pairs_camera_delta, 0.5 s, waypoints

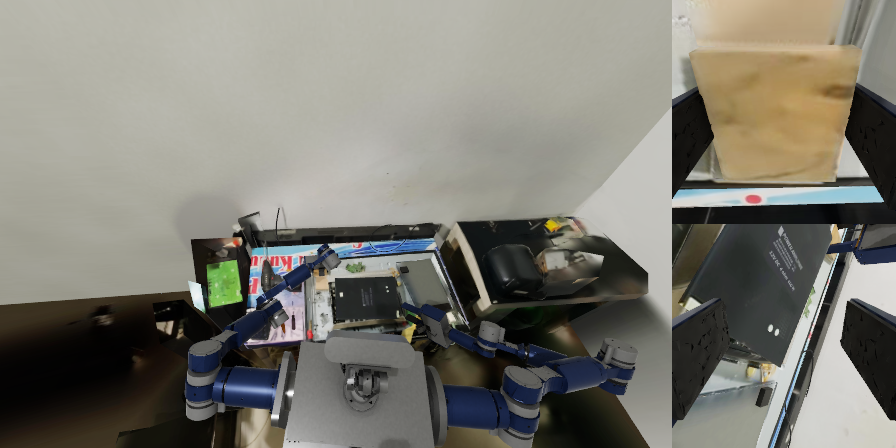R 290 356 1074, -60 -15 79, -36 -83 -43, 60. L -80 231 1328, -10 43 90, -99 6 -14, 66. Camera 1206, 1 -64 -77

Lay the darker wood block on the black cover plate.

R: position x=+0 y=+0 z=+0 grip=+1 | L: position x=+2 y=-8 z=-11 rotation rx=+0.1 ry=+0.1 rz=+0.2 grip=-41
